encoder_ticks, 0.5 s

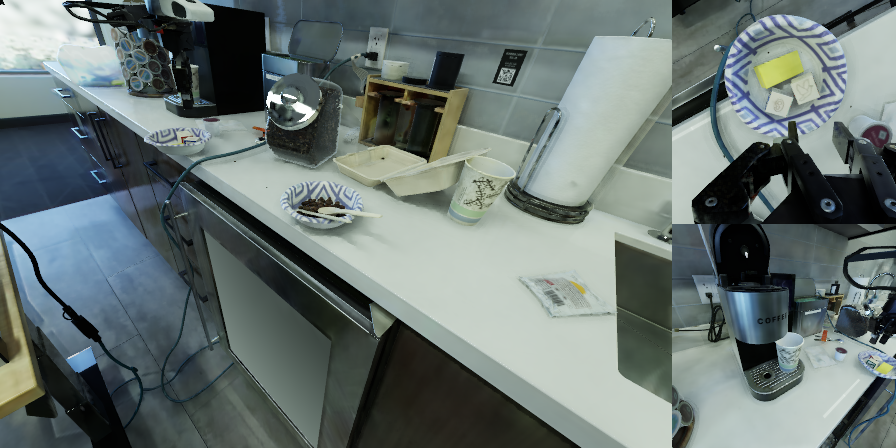R joints 1 -1 6 -133 4 134 31, 506 79 114, 2 6 -100, 46 89 6, 39. Camera 207 -673 282, 64 52 -56, 67 -73 10
2064,2039,2119,531,2097,3575,2403,39

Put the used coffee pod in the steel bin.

2083,2049,2137,510,2047,3697,2185,39
